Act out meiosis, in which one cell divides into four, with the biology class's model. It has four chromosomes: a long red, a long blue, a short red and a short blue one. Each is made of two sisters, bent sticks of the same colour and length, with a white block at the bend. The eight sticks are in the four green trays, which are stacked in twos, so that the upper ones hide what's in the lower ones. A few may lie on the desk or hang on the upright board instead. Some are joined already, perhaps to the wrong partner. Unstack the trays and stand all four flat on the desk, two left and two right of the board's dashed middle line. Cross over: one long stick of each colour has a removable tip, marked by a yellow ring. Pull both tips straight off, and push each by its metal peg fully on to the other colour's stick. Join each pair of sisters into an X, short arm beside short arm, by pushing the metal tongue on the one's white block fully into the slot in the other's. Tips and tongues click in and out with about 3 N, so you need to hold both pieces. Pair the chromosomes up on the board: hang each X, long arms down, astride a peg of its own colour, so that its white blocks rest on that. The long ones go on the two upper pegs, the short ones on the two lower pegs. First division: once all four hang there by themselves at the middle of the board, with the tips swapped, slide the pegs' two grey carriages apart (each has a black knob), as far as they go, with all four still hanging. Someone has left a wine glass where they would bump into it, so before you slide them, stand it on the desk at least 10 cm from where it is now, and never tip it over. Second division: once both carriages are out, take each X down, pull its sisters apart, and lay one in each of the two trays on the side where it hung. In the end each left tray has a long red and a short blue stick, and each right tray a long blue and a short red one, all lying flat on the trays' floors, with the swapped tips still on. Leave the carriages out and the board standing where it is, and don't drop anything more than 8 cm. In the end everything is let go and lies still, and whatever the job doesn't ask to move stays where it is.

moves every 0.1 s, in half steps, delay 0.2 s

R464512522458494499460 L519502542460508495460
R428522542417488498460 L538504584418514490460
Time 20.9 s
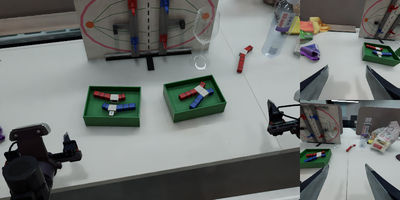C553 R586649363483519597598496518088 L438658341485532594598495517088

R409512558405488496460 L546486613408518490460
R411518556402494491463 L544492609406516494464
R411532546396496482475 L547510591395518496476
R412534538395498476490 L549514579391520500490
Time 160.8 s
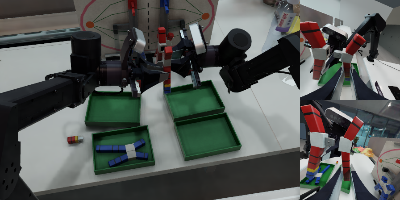C553 R504632380403488479482480596016 L512627364598513512515476404016

hold
hold
hold
hold
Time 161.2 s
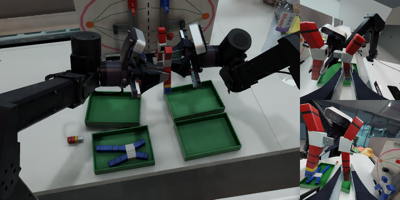C553 R504632380403488479482480596016 L513627364598513512515475404016

L497502506502500502490
L496502511503498505490
L495500515503496505490
L495504519503496505490
L494506523
L494504521
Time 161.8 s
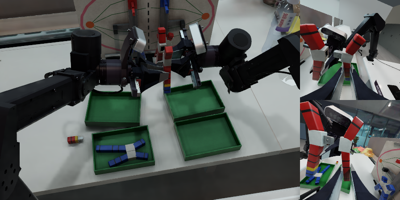C553 R504632380403488479482480596016 L512627365598515512515476404016

L496502522
L496502522
L497502520
L495502519
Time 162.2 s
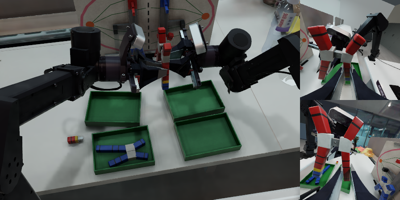C553 R504632380403488480483480596016 L512627368598516513516477404016

L495500519
L497500518
L497502518
R501502494 L497502520
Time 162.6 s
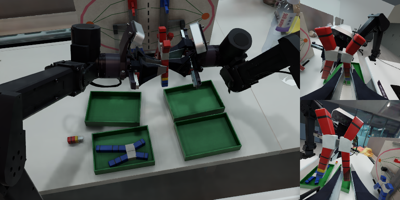C553 R504632381403488481484480597016 L511627370598515512515476404016

R499502494 L495502517
R499502492 L495502515502494502490
R499500492 L496502513502494502490
L498502514
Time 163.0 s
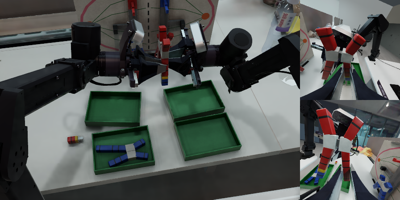C553 R504632381403488480483480597016 L511627371598515511515476404016

L498502512
L498502512
L498502512
L498502510
L499500508
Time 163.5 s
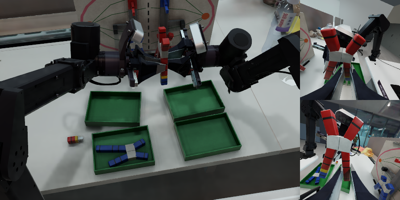C553 R504632381403488481483480597016 L511627371598515512515476404016

L499502506
L499502506
L499502504
L497500504
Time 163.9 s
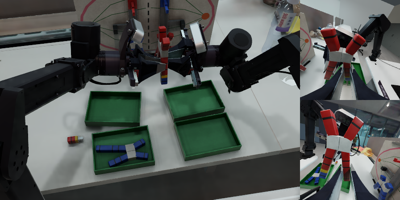C553 R504632381403488481484481597016 L511627372598516512516477404016

L497502504
L497502504
L497500504
L499500504
hold
L498502498
L500502490
L502500490500498500514
L501500494500500500514
L501498494498502500511
R501498506 L502496490
R501498506 L502496490
